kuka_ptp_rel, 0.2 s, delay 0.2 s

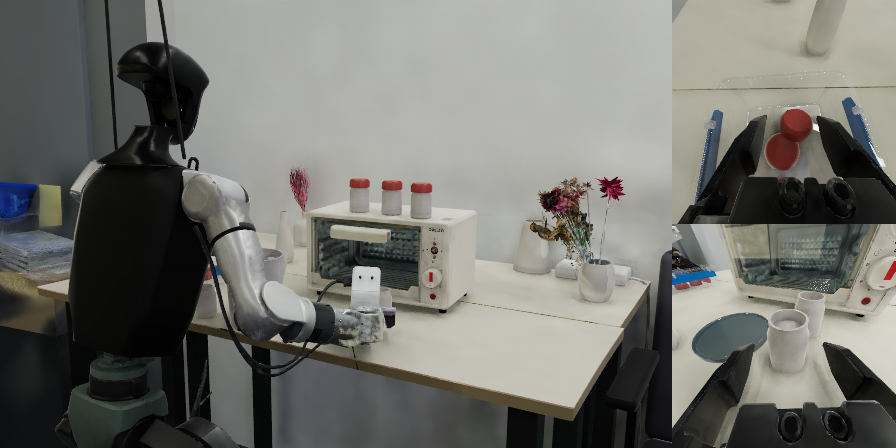R joints 1 -35 -11 13 34 -8 45, 274 -235 26, 85 48 -22, 49 -87 -2, 71. L joints -69 42 -28 58 -46 33 -7, 460 257 43, 76 0 -65, -1 -100 -1, 51. Camera -730 -816 412, 83 53 -18, 54 -84 0

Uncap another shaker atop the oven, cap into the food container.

R: PTP_REL {A1 4.80, A2 -3.32, A3 -3.43, A4 -13.20, A5 4.96, A6 8.66, A7 -8.53}
R: GRIP(72.3)
L: PTP_REL {A1 1.96, A2 6.87, A3 -0.49, A4 -12.52, A5 -2.72, A6 2.43, A7 -9.39}
L: GRIP(59.5)
